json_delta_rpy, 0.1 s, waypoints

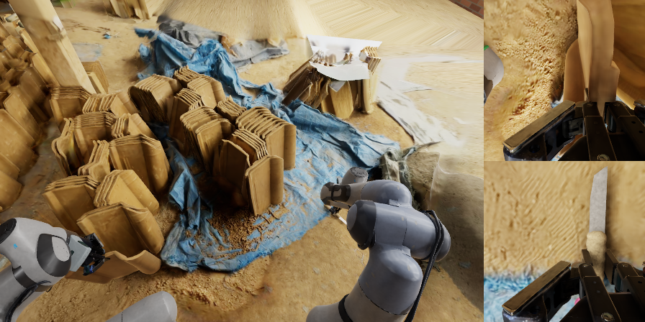R 559 -466 17, -1 -1 -100, -63 77 0, 19. L 198 477 298, 17 -15 -97, 92 37 11, 9. Camera -52 -12 1113, 66 4 -75, 4 -100 -1

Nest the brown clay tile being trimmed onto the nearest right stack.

{"right": {"position": {"x": 0.7, "y": -0.5, "z": -0.7}, "rotation": {"roll": 0.1, "pitch": 0.0, "yaw": 0.1}, "grip": 0.00}, "left": {"position": {"x": 4.5, "y": 0.5, "z": 30.8}, "rotation": {"roll": 0.0, "pitch": 0.0, "yaw": -0.2}, "grip": 0.00}}
